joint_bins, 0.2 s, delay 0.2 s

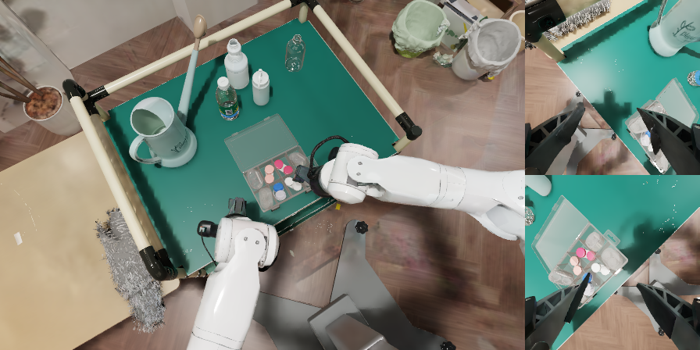R joints -17 -66 11 -78 157 -11 -81, 522 -55 102, 22 5 -97, -73 -65 -20, 85. L joints 11 -46 -6 -90 -159 -10 78, 520 190 137, 31 5 -95, 77 -60 21, 85. Camera 390 166 940, 25 -13 -96, -49 -87 -1

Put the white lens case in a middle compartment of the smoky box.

done
